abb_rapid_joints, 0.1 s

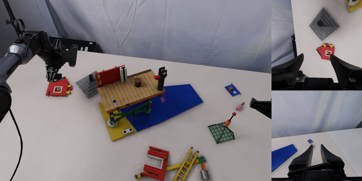R joints -14 74 -42 -46 0 42, 376 -396 263, 88 -23 -42, -24 -97 4, 24. L joints 4 123 -101 0 53 88, 510 329 131, 38 5 -92, -92 -8 -38, 85. Camera -16 -55 734, 60 10 -79, 16 -99 0
T_ROB_R: MoveAbsJ [-14.5,74.1,-42.5,-45.6,-0.1,42.0], vmax, fine, tool0;
T_ROB_R: g_MoveTo 23.6;
T_ROB_L: MoveAbsJ [3.8,122.8,-100.7,0.1,53.0,88.0], vmax, fine, tool0;
T_ROB_L: g_MoveTo 84.8;

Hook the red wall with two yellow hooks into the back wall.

T_ROB_R: MoveAbsJ [-15.5,69.0,-40.3,-36.6,7.6,33.0], vmax, fine, tool0;
T_ROB_R: g_MoveTo 24.5;
T_ROB_L: MoveAbsJ [5.9,126.1,-100.3,1.2,56.1,87.0], vmax, fine, tool0;
T_ROB_L: g_MoveTo 86.1;
